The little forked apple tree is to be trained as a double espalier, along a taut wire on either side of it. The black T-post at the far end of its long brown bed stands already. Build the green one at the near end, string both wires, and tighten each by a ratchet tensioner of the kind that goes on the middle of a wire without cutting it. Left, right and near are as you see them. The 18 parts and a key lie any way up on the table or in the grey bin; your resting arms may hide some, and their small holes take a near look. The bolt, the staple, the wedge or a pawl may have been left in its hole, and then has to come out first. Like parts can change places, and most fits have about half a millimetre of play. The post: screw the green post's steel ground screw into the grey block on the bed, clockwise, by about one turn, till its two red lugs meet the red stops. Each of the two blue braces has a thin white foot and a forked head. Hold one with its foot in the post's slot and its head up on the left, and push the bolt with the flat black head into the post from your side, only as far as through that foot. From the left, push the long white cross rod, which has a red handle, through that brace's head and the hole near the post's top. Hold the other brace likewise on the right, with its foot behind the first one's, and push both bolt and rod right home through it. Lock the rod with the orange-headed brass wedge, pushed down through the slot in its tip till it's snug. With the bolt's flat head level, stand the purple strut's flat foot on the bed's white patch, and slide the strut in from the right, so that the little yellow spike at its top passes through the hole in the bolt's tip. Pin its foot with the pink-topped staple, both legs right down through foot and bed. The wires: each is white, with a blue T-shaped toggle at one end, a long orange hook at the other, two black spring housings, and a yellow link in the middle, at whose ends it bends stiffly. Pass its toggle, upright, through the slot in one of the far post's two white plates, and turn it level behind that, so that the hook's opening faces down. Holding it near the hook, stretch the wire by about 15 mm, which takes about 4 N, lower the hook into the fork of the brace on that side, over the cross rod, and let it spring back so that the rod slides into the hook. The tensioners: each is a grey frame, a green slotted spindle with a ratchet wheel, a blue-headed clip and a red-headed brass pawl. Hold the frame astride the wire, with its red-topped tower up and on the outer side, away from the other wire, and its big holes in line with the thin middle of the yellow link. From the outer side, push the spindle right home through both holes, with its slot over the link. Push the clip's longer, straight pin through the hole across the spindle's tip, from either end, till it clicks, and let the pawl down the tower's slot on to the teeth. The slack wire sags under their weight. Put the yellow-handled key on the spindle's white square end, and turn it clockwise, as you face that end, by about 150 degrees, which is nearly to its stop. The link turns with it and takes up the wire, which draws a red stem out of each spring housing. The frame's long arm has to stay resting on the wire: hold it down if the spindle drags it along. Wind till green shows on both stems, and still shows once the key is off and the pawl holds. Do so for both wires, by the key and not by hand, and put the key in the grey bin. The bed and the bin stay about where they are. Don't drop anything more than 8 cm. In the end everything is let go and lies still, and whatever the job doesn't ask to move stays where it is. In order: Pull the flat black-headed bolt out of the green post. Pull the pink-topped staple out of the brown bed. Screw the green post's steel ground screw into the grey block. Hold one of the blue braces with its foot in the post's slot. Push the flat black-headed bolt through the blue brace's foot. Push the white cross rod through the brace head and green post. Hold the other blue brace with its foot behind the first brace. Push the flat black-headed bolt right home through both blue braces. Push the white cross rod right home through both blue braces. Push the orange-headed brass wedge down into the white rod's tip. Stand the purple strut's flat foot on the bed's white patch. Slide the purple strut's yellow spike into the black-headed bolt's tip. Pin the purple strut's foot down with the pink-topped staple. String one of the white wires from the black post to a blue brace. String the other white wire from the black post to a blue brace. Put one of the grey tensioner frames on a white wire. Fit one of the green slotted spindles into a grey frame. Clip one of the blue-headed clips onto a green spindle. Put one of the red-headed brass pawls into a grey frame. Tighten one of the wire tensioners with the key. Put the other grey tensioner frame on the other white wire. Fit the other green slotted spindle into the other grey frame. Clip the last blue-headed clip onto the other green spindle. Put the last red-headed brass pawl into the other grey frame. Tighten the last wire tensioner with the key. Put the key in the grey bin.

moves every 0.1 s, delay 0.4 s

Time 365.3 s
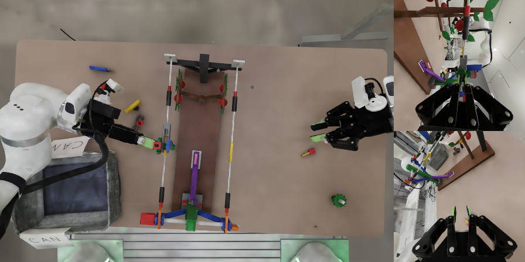C588 R576679248423560479515549586035e605580161 L471658245593496463497400501010e393587178

R520517496512487507500
R519516496512487507500
R519517496512487507500
R518518496512488507500
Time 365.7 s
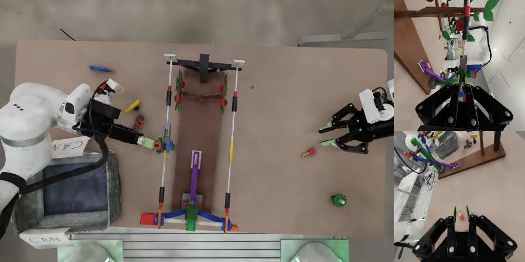C588 R584686245423558475493533594035e607582166 L471658245593496463497400501010e393587178

R516516495510489507500
R510511498507493505500
R506510498505495504500
R504510498505495503500
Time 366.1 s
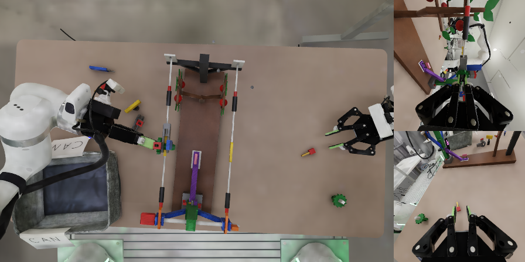C588 R593693242422555470471512595035e611586171 L471658245593496463497400501010e393587178

R504511497504496503500
R503510498503497502500
R502506500503498502500
R498505500
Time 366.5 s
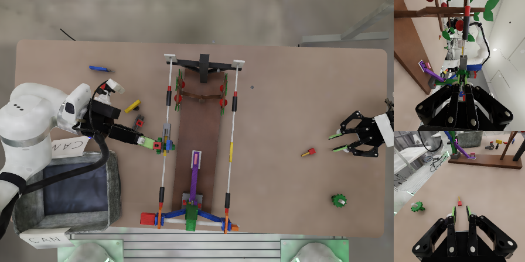C588 R596697240422553468463503593035e613588175 L471658245593496463497400501010e393587178

R496506499
R494506499
R494505500
R496503502
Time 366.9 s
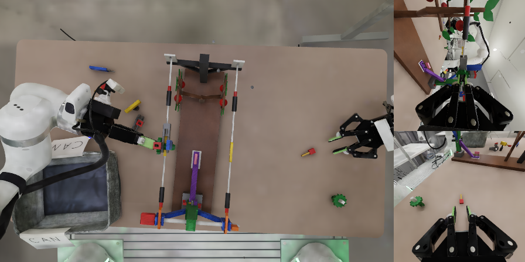C588 R596699239422553467461500592035e613588176 L471658245593496463497400501010e393587178

R498501502
R498501502
R498501502
R499501502
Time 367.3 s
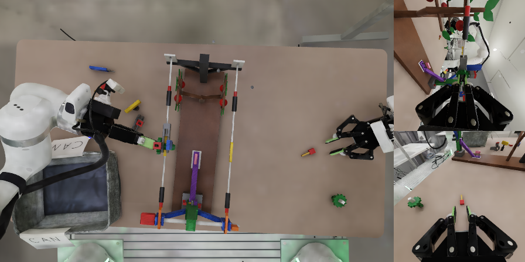C588 R595701238422553467461500592035e613588176 L471658245593496463497400501010e393587178

R499501502
hold
hold
hold
hold
